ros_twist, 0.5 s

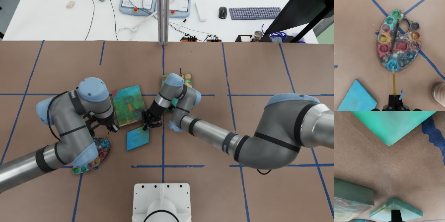R 388 90 26, -57 49 -66, -65 -76 -1, 0. L 371 246 107, -15 14 -98, 65 76 1, 5. Camera 194 -4 829, 34 -2 -94, -1 -100 2

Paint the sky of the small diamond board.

right_twist: {linear: {x: 0.000, y: 0.000, z: 0.000}, angular: {x: 0.00, y: 0.00, z: 0.00}}
right_gripper: {position: 0.000}
left_twist: {linear: {x: -0.006, y: 0.005, z: 0.024}, angular: {x: 0.00, y: 0.00, z: 0.00}}
left_gripper: {position: 0.000}
